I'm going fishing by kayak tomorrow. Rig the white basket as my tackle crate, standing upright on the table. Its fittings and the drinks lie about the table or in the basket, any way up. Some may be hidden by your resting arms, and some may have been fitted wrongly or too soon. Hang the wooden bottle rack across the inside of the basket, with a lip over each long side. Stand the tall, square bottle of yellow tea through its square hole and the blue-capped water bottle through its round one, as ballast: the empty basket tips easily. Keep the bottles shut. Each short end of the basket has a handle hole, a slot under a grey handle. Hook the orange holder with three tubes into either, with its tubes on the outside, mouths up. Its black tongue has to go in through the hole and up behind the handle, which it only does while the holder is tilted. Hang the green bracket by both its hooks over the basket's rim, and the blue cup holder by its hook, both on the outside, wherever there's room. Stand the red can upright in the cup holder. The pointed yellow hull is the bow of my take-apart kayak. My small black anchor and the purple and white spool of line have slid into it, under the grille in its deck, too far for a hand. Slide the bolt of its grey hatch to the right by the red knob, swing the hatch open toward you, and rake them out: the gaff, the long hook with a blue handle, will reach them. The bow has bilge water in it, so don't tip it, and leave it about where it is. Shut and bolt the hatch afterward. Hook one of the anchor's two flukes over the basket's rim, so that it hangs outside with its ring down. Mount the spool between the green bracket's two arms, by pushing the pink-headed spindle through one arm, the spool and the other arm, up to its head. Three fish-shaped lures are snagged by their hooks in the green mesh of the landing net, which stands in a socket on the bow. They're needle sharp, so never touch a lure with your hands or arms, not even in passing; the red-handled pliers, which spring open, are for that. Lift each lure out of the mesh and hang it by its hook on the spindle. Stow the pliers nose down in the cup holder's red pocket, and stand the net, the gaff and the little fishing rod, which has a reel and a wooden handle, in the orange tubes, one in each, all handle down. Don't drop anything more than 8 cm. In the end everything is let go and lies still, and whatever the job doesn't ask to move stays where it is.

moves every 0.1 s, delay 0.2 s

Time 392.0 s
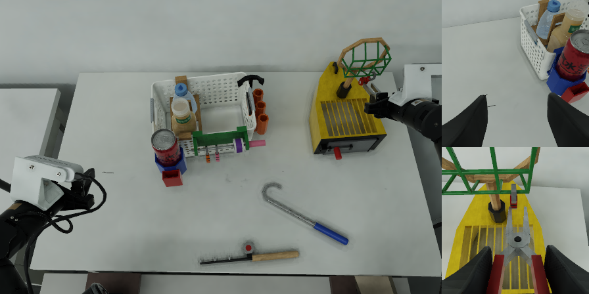C564 R589662357497568573600500503042 L429650310520558579597499475049

R497498499
R498498499
R498499499
hold
hold
hold
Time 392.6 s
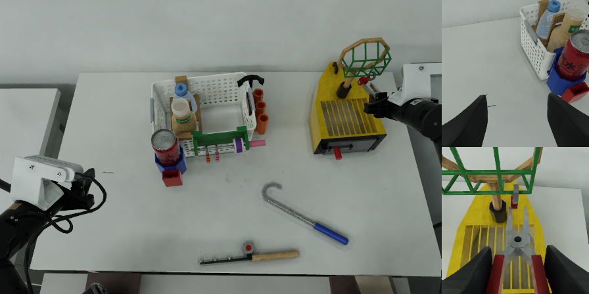C564 R588662357497569573600500504042 L429650310520558579597499475049

hold
hold
hold
hold
hold
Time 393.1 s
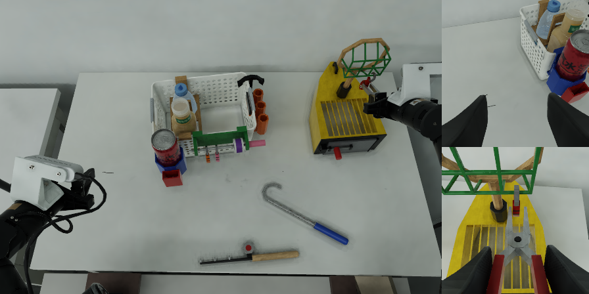C564 R588662357497569572600500504042 L429650310520558579597499475049

hold
hold
hold
hold
hold
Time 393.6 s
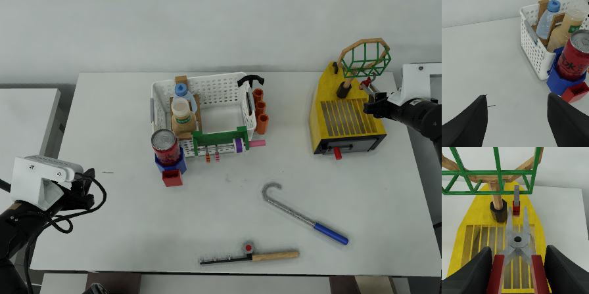C564 R588662357497569573600500504042 L429650310520558579597499475049

hold
hold
hold
hold
hold
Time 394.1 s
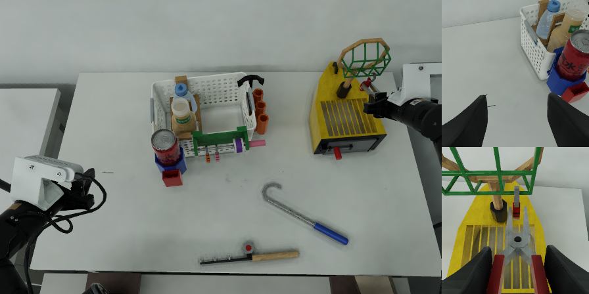C564 R588662357497569573600500504042 L429650310520558579597499475049

hold
hold
hold
hold
hold
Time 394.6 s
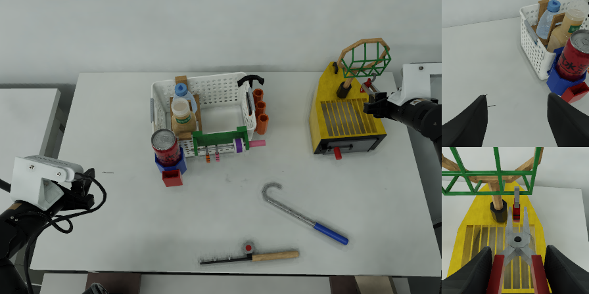C564 R588662357497569573600500504042 L429650310520558579597499475049

hold
hold
hold
hold
hold
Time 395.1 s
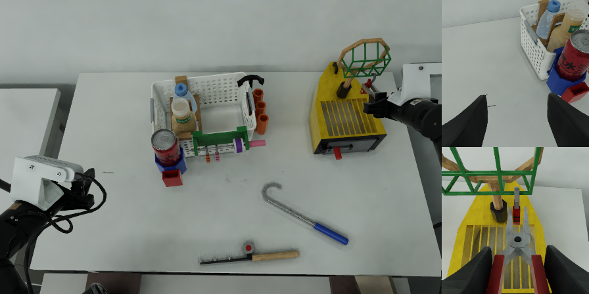C564 R588662357497569573600500504042 L429650310520558579597499475049

hold
R501500496
R501500492
R501502489
R500505488498499501500
R501506489
R502505489
R503505491
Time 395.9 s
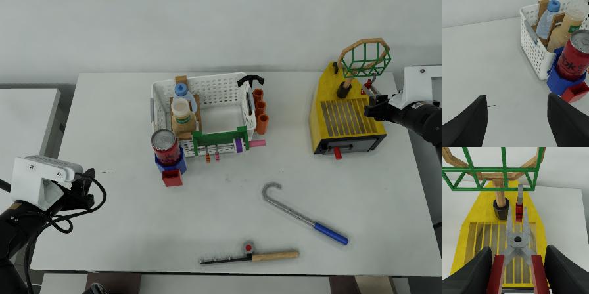C564 R588661354496568573600500505042 L429650310520558579597499475049

R503506491
R503507490
R502507491
R502507494
R502507496
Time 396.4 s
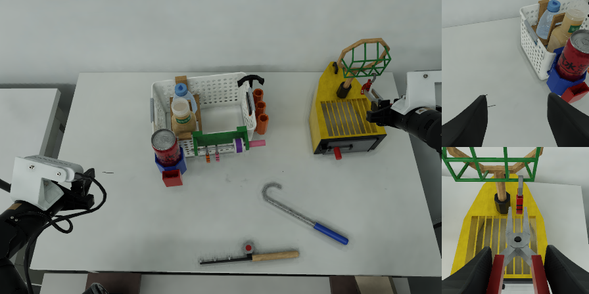C564 R588660351496568573600500505042 L429650310520558579597499475049

R502507497
R502507498
R502507498
R502507498
R502506499
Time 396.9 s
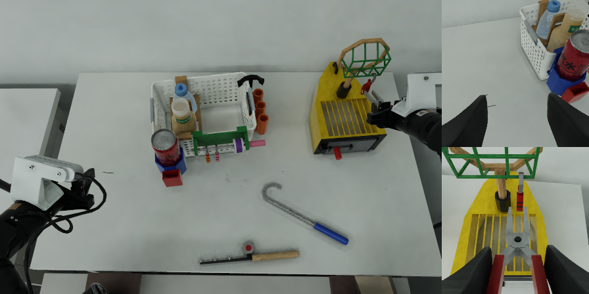C564 R588660350496568573600500505042 L429650310520558579597499475049

R501504500
R501502500
R500502500
R500502500
R500502500
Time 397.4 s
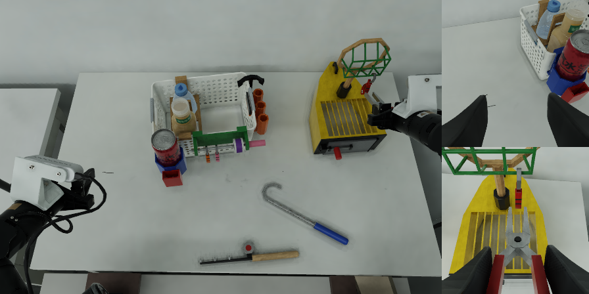C564 R588661350496569573600501505042 L429650310520558579597499475049

R500502500
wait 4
R500500502
R501500503
R501500505
R501498506
R500496507
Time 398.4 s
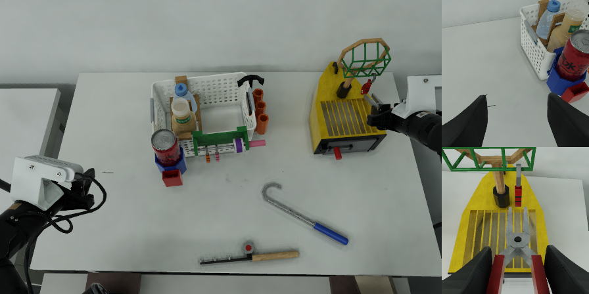C564 R588663350496570572600501505042 L429650310520558579597499475049

R500494507
R499493507
R499493507
R499494507
R498494507
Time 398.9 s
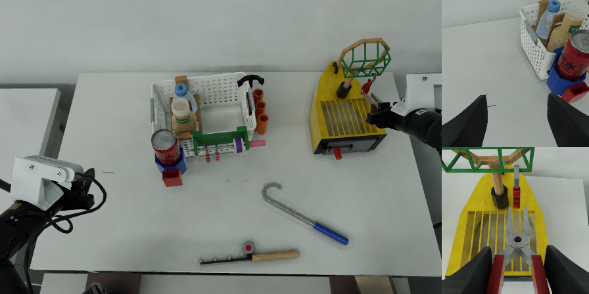C564 R589663352496570571600501505042 L429650310520558579597499475049

R498494508
R497494508
R497494508
R497493509
R497493509
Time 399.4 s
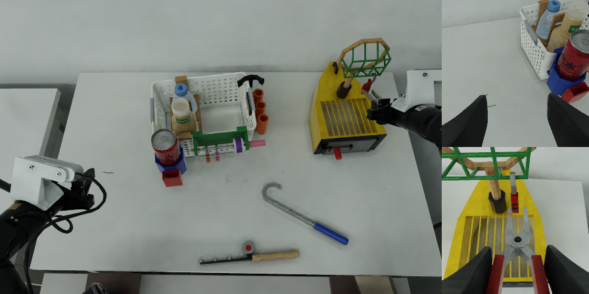C564 R589663354496570571600502504042 L429650310520558579597499475049

R497493509
R497493507
R497493504
R498492503
R498492502
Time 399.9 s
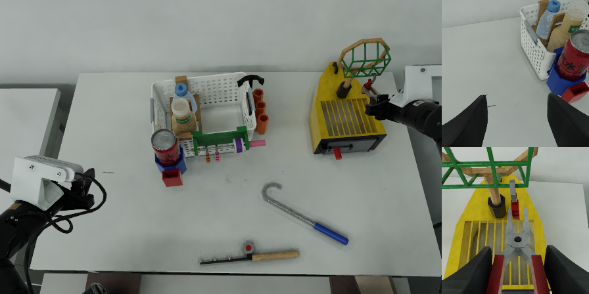C564 R589664357496570571600502504042 L429650310520558579597499475049

R498492502
R497493502
R498494502
R499495501
R500496500
R500497500
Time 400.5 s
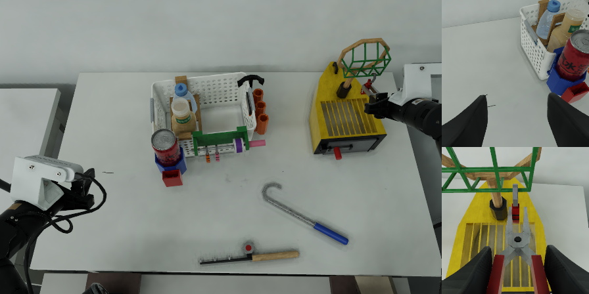C564 R589663357496570572600501505042 L429650310520558579597499475049

R500498500
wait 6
R500500500500499500460
R500500500500499500460
R499500500500499499465
R499500500500500500465
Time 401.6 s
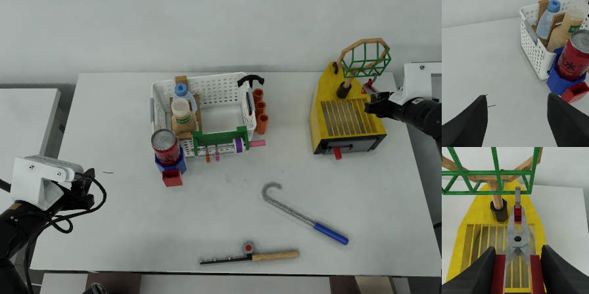C564 R588662357496569572600501505035 L429650310520558579597499475049

R500500500500500500465
R501498500
R500496500
R500494500
R500493499
R500493499
R501493499499501501490
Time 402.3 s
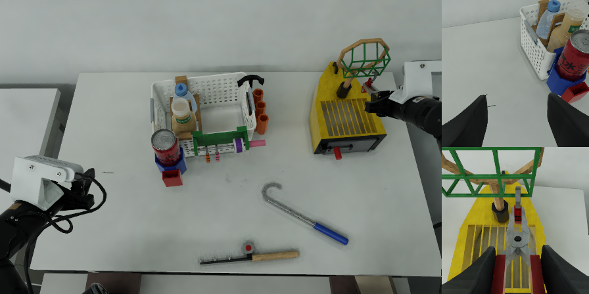C564 R588661357495569572600501506035 L429650310520558579597499475049

R501495499
R501498499
R502500498
R502501496
R502501495
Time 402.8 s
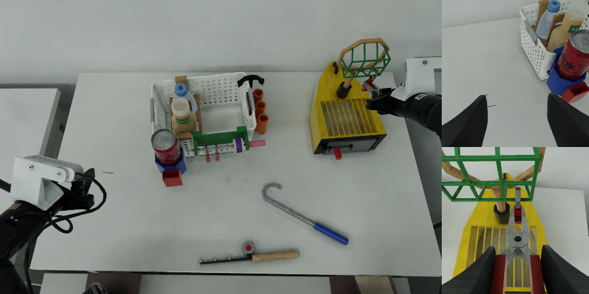C564 R588659357495570571600502506035 L429650310520558579597499475049

R503503493
R503505493
R503506492
R503506492
R504505491
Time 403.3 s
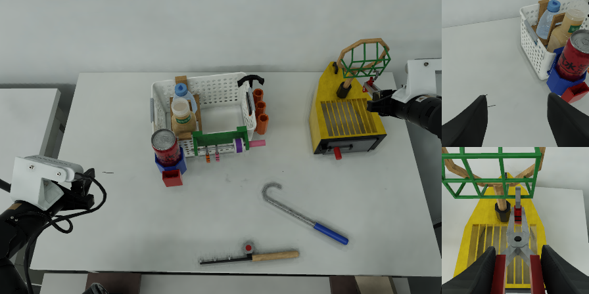C564 R588658355495570572600501506035 L429650310520558579597499475049

R504504494
R504504493
R504504492
R504505492
R504504495
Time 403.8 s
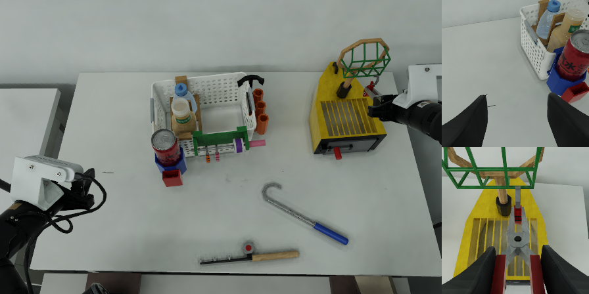C564 R588659352495570571600501506035 L429650310520558579597499475049

R504504497
R504504499
R504505499
R504505500
R503505500
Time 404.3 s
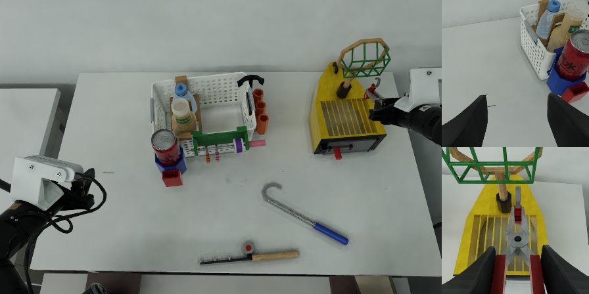C564 R588658351495570572600501506035 L429650310520558579597499475049

R503504500
R502503500
R501502501
hold
hold
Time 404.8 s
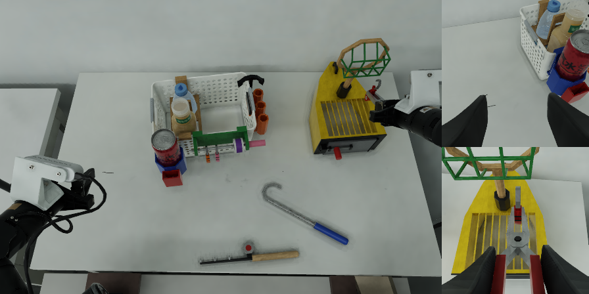C564 R589659350495570571600501505035 L429650310520558579597499475049

hold
hold
R498501491
R496501481499500501490
R483499477497499503490
R471495477496499505490
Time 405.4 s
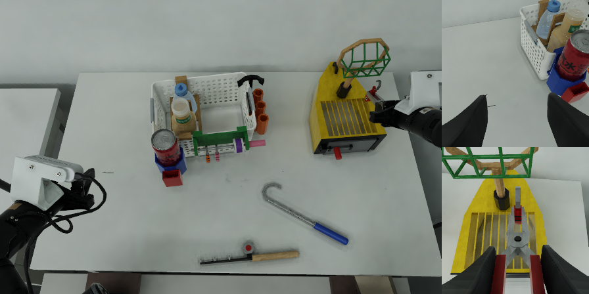C564 R588660348495570571600502505035 L429650310520558579597499475049

R472496482496499505490
R468501479494499505490
R466504477493498504490
R462505474492499505490
R473505480494499503490
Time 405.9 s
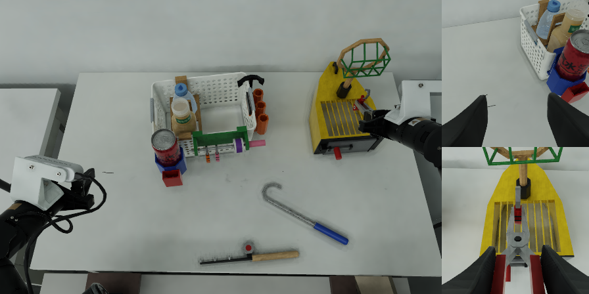C564 R579658342491571569600507505035 L429650310520558579597499475049

R475507479494499502490
R473509477493499501490
R467510473491499501490
R466513471491500500490
R468516471491500498490
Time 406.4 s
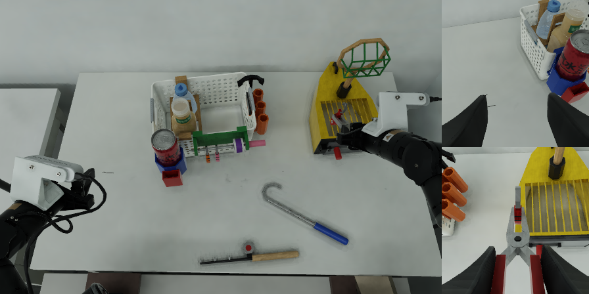C564 R565659334486575564599513506035 L429650310520558579597499475049

R473516473492500497490
R474518475493499495490
R473519476494499494490
R478518479495499493490
R477519481497499491490
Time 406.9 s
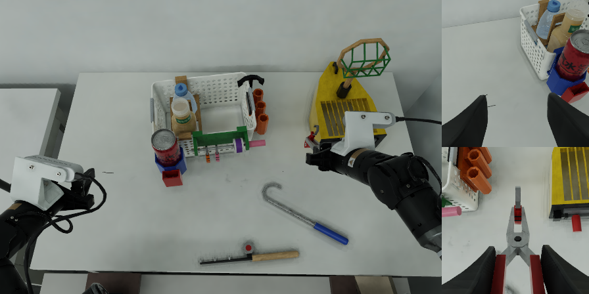C564 R549664322484581556599515506035 L429650310520558579597499475049

R476520482498499490490
R480520485499499490490
R479521486500499489490
R477521487502499488490
R479519489502499488490
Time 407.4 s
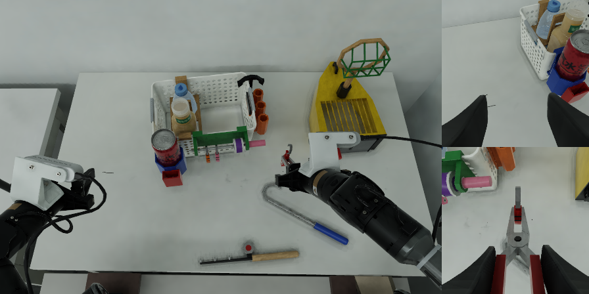C564 R535669315486583554599511509035 L429650310520558579597499475049

R478517490505500488490
R477514490507500488490
R478511492508501489490
R476507493510501492490
R475504493512502493490
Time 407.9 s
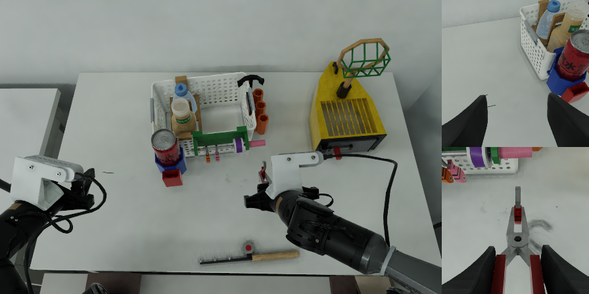C564 R522675308489583555599506512035 L429650310520558579597499475049

R476502494513503493490
R478499497515503494490
R480497500516504495490
R489495509514504495490
R498493517513504495490
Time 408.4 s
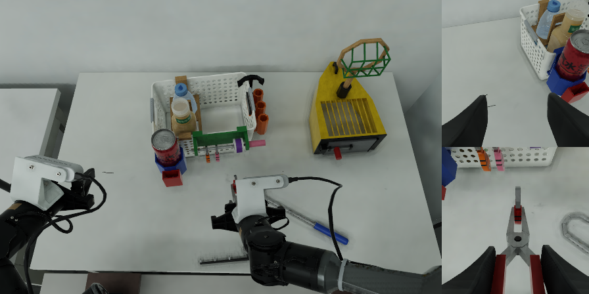C564 R504680300487578562599507513035 L429650310520558579597499475049

R505492527511503494490
R508491532510503493490
R509490528510502493490
R509491527510501492490
R509491527509500492490
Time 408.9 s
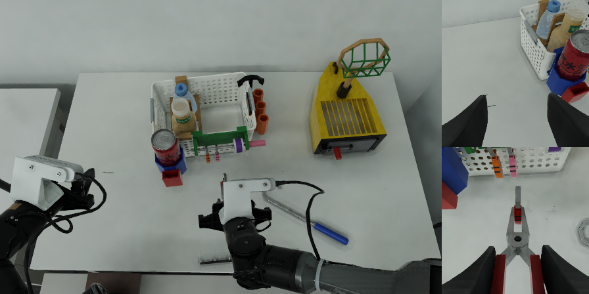C564 R501681304488576564599508509035 L429650310520558579597499475049

R509491528509500492490
R511491523509500492490
R511491521509501493490
R510491521509501492490
R510490522509501492490
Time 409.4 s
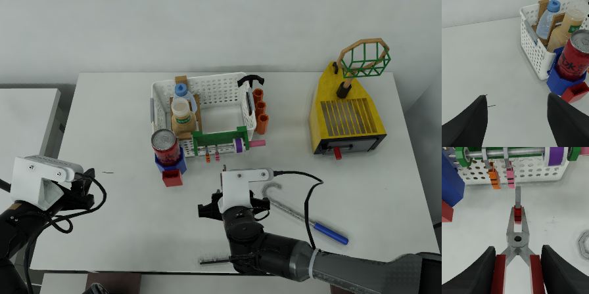C564 R500682308488575565599508509035 L429650310520558579597499475049

R510490522509500492490
R511490522509500493490
R511490519508500493490
R511489516508501492490
R511489514508501492490
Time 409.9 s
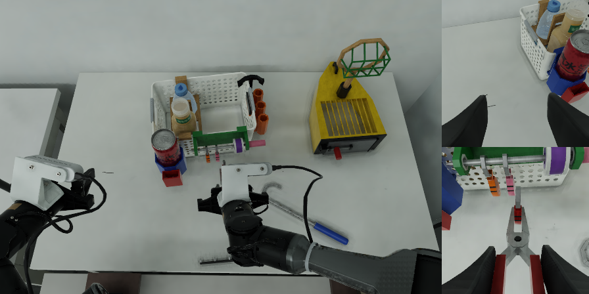C564 R500682312488575565599508509035 L429650310520558579597499475049

R512490512508501492490
R512490512508501492490
R513490512508501493490
R512491510507501493490
R510493508506501494490
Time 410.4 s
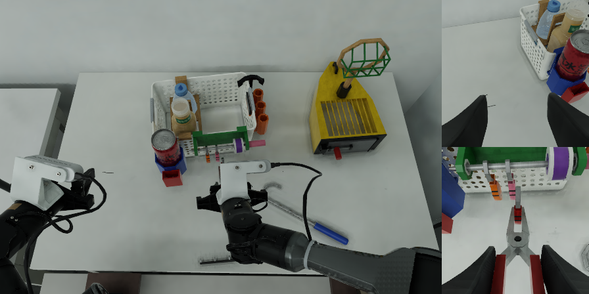C564 R500682313488574566599507510035 L429650310520558579597499475049

R508495505504501496490
R504497503
R502499501
hold
hold
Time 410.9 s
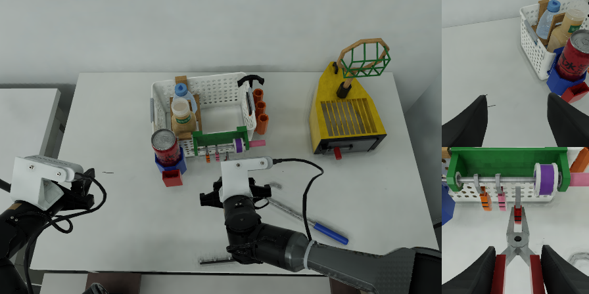C564 R502680315492571570599500510035 L429650310520558579597499475049

hold
R500500503
R499500506
R498500508
R497500509
R496501508
R496501508
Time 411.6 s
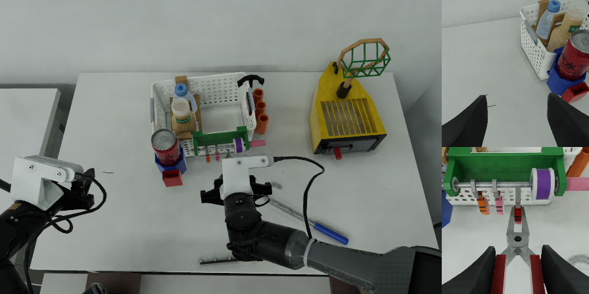C564 R503679317493571571600500509035 L429650310520558579597499475049

R495501508
R494501508
R493501508
R493501507
R494501505
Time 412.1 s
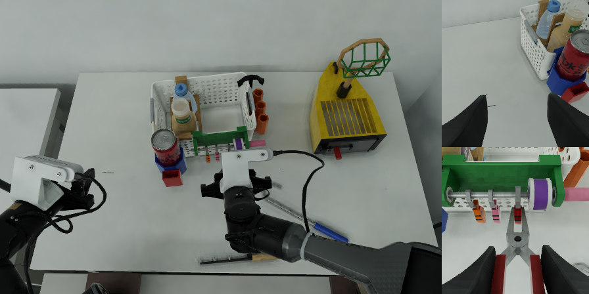C564 R503679320495570571600499509035 L429650310520558579597499475049

R494501502
R494501500
R494501500
R494502500
R495502500
R496501500
R497500500
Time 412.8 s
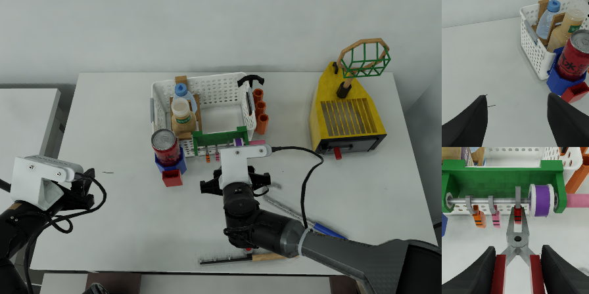C564 R502679322494570571600499509035 L429650310520558579597499475049

hold
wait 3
R500502500
R500504500
R500505500
R501506500
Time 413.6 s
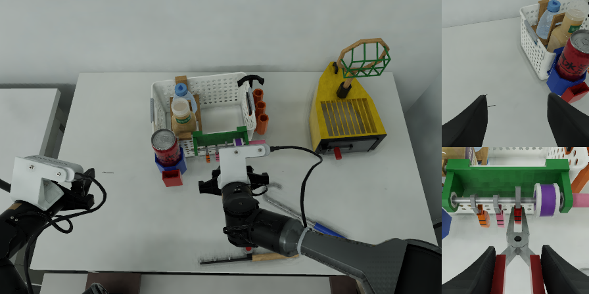C564 R501680322493571570600500510035 L429650310520558579597499475049

R501507500
R502507500
R503508500
R503508500
R503506500
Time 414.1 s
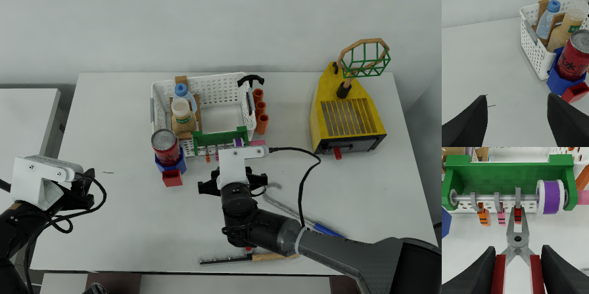C564 R501681322492571570599501510035 L429650310520558579597499475049

R503505500
R503503500
R503503499
R504503499
R504502499
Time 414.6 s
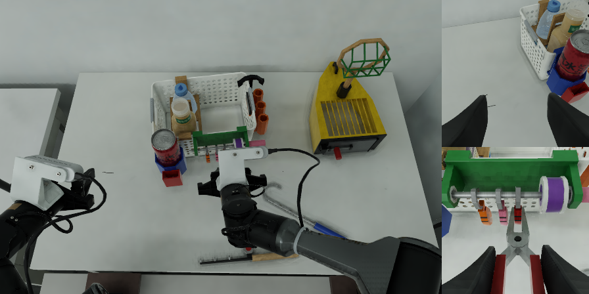C564 R500682322492571570599501510035 L429650310520558579597499475049

R502501500
R501501500
hold
hold
hold
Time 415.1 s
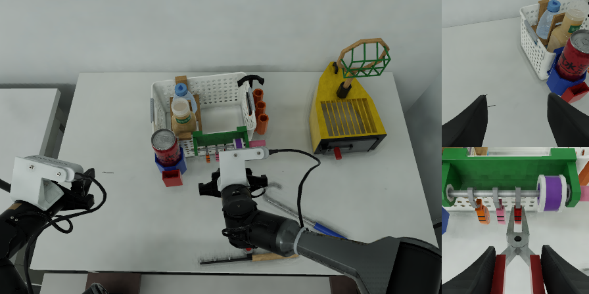C564 R501683322492571570599501510035 L429650310520558579597499475049

hold
hold
R501500499500501500514
R501500500500501500505
hold
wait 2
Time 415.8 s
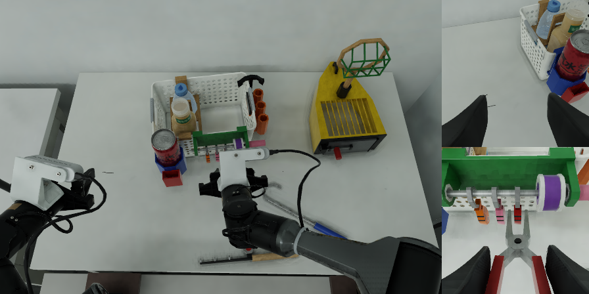C564 R501683322492571570600501510042 L429650310520558579597499475049

hold
hold
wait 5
R500497495
R501495491
R501493489
